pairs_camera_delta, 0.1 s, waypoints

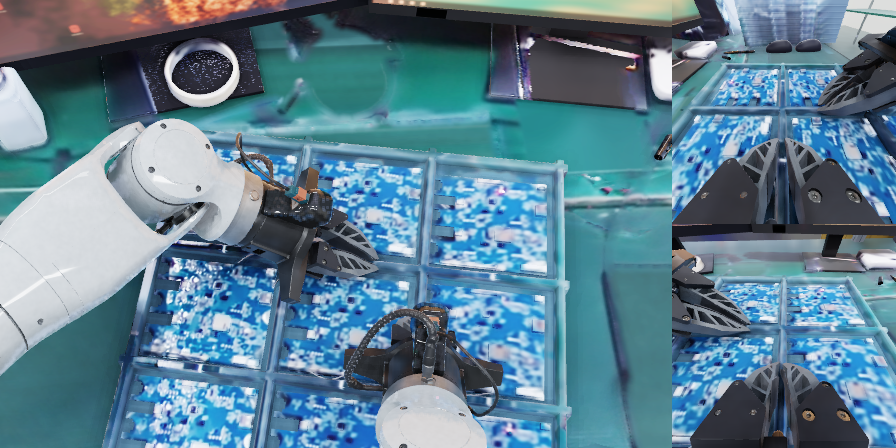R 89 111 776, 9 -35 93, 99 11 -5, 6. L 34 41 808, 79 35 50, -13 90 -42, 6. Camera 792, 0 -42 -91

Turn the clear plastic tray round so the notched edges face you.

R: position x=+6 y=-17 z=+7 rotation rx=-0.3 ry=-4.7 rz=-9.4 grip=-6 | L: position x=-7 y=-6 z=+3 rotation rx=-0.6 ry=-4.7 rz=-9.6 grip=-6
